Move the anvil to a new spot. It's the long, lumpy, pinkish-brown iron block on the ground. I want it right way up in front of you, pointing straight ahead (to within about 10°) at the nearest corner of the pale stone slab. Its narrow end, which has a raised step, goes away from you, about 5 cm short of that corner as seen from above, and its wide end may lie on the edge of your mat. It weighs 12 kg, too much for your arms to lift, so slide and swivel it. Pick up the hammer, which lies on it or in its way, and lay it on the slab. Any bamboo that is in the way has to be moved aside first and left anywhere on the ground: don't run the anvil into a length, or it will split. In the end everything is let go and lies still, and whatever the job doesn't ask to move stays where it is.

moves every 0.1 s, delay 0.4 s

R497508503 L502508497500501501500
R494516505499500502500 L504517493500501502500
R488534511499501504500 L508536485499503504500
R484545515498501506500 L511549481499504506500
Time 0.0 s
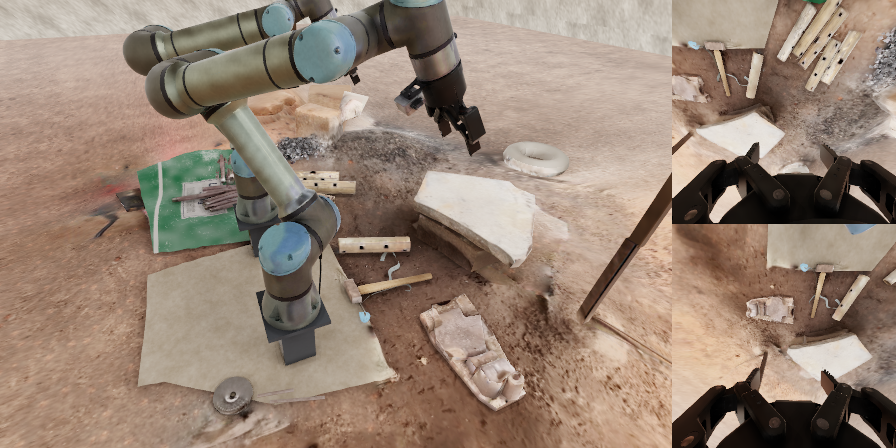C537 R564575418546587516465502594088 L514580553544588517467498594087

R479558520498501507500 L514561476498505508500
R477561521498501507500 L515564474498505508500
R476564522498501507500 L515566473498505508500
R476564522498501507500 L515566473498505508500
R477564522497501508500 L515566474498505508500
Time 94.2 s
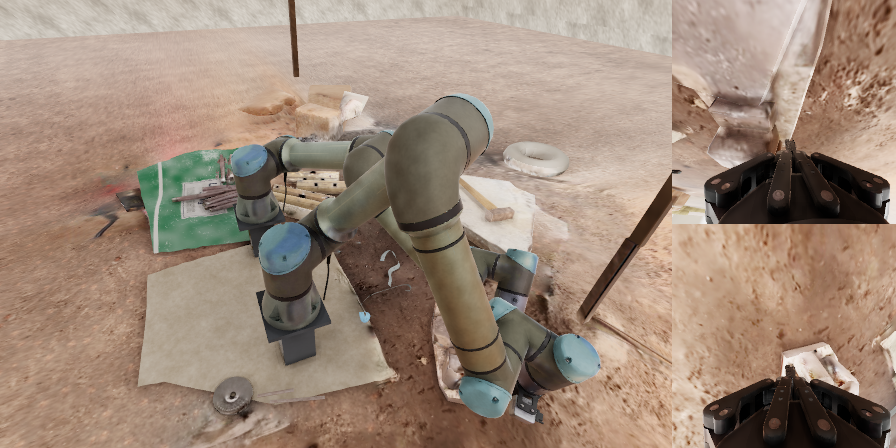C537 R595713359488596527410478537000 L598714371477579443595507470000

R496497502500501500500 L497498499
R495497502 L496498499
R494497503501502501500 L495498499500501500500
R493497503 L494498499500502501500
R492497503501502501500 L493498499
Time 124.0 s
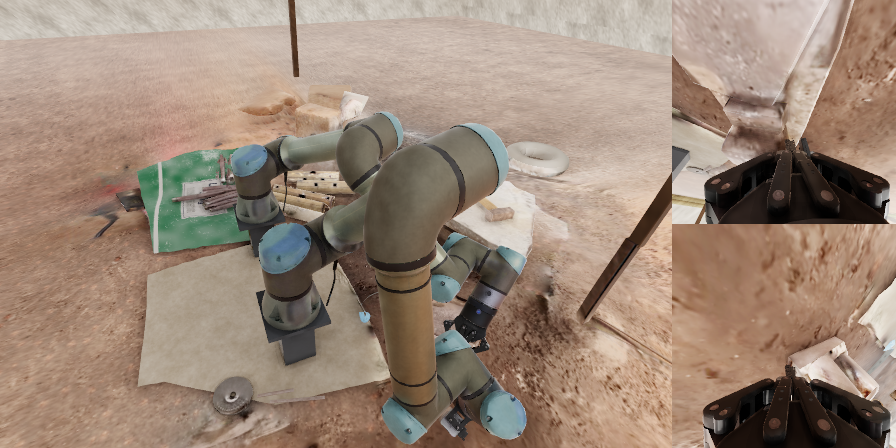C537 R575723368502581558430459559000 L576712380456578454580510441000

R505502497 L503499498
R503501498 L504499497
R501500499 L501500499
R502500498 L502500499
R502500498 L501500499
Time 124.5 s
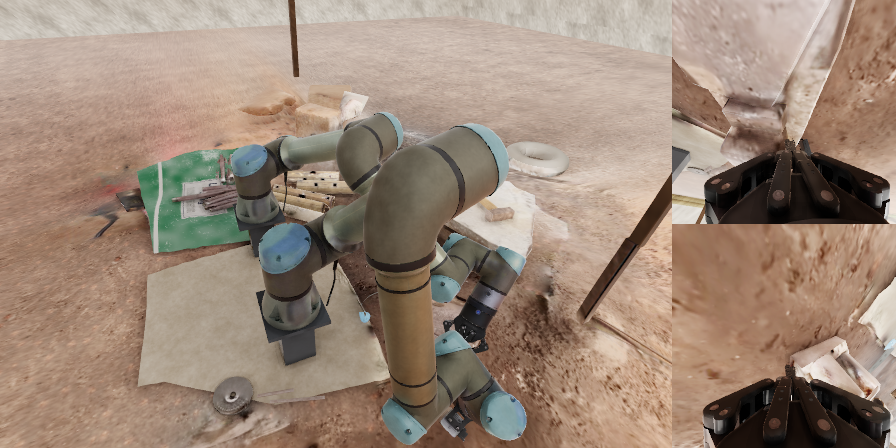C537 R575723368502581558431459559000 L576713380456578455580510441000

hold
hold
hold
hold
R497502502 L498499499
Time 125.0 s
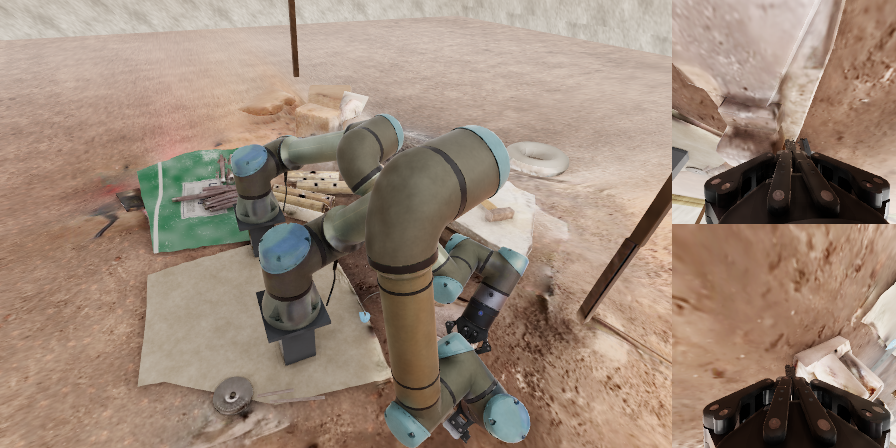C537 R576723367502581558431459559000 L577713379456578454580510441000

R494503504500499501500 L497498499
R493503504 L496498500
R496501503 L498497500
R497500503 L498497501
R498499503 L498497500
R498499502 L498497500
R498498503 L498497500
R497498503 L498497501500501500500
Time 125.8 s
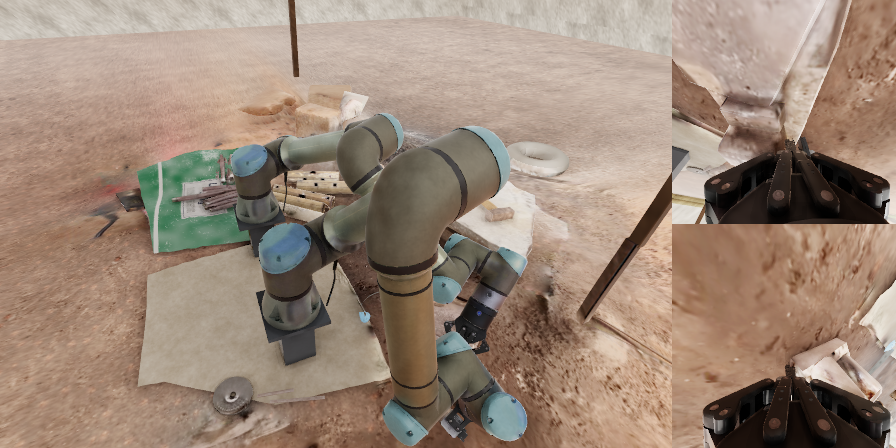C537 R575724368501581558430459559000 L576713379456578455580511441000

R496497504501501500500 L497497501
R494498504 L496498502500502501500
R494498505501502501500 L496498502
R493498505 L495498502499502501500
R493498505500502501500 L495499502
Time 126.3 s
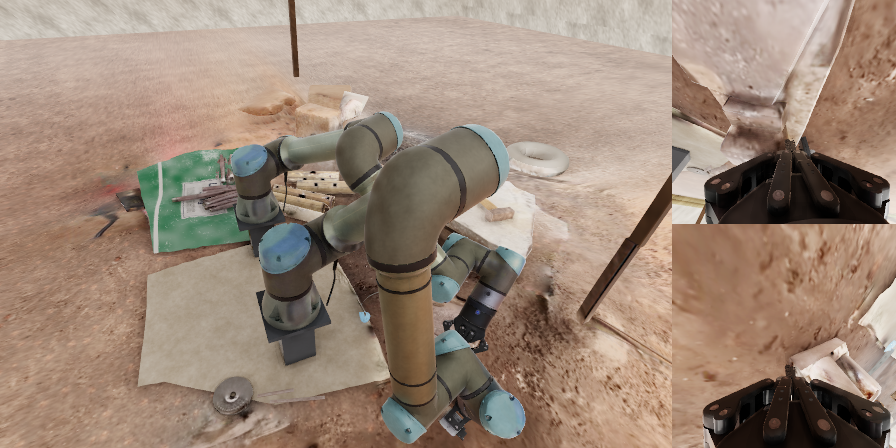C537 R574723368501582558430459559000 L576713380456578455580510440000

R493498505 L495499502500502501500
R493498505501502501500 L495499502
R493499506 L495499503500502501500
R493499506501502501500 L495499503
R500500500500500500500 L500500500500500500500
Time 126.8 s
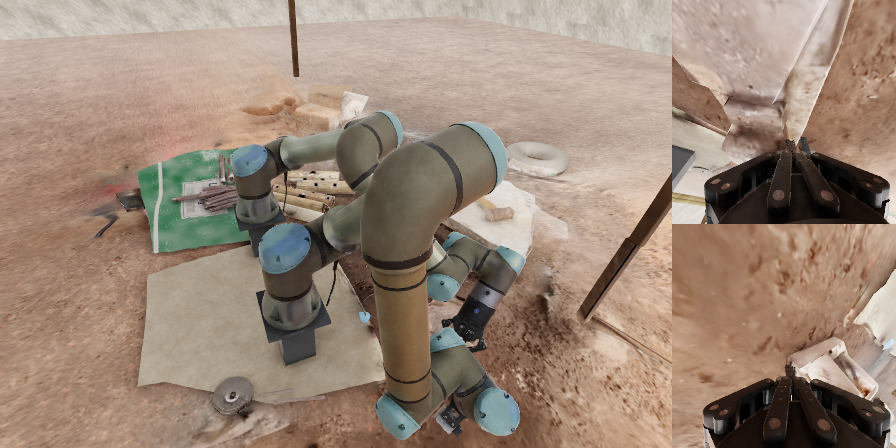C537 R573723369503582558432459561000 L574712380455577455578510439000

R500500500 L500500500500500500500
R505502497 L502499498
R503501498 L504498496
R504501497 L504498496
L501500499
